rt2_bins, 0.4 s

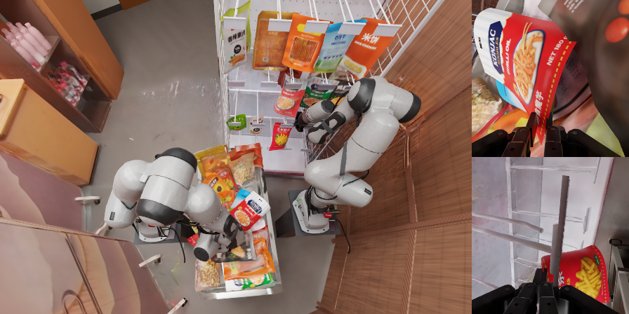R 504 -409 110, 32 17 -93, -95 3 -32, 2. L -44 28 53, 51 -32 -80, -67 43 -60, 15. Camera -244 9 1275, 42 -3 -91, -5 -100 1

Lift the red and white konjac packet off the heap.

0 129 128 128 129 128 127 251 128 128 128 128 128 128 254
